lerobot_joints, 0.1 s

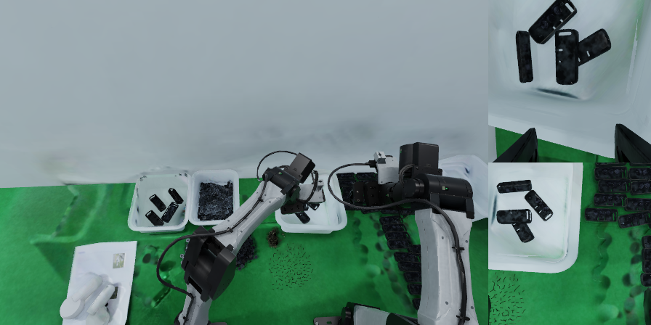R joints -13 76 99 -84 -6 -10, 274 -273 306, 49 1 -87, -1 -100 -1, 98. L joints -43 112 106 -59 0 46, 346 -94 174, 31 -29 -90, -95 -6 -31, 49. Camera -55 77 884, 62 -2 -78, -4 -100 -1
{"right_j1.pos": -12.7, "right_j2.pos": 76.2, "right_j3.pos": 98.6, "right_j4.pos": -83.6, "right_j5.pos": -6.3, "right_j6.pos": -10.4, "right_grip.pos": 100, "left_j1.pos": -43.4, "left_j2.pos": 112.4, "left_j3.pos": 106.5, "left_j4.pos": -58.7, "left_j5.pos": 0.1, "left_j6.pos": 45.8, "left_grip.pos": 50}

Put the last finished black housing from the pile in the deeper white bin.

{"right_j1.pos": -12.7, "right_j2.pos": 76.2, "right_j3.pos": 98.6, "right_j4.pos": -83.6, "right_j5.pos": -6.3, "right_j6.pos": -10.4, "right_grip.pos": 100, "left_j1.pos": -43.0, "left_j2.pos": 110.5, "left_j3.pos": 105.6, "left_j4.pos": -59.2, "left_j5.pos": 0.6, "left_j6.pos": 46.1, "left_grip.pos": 51}
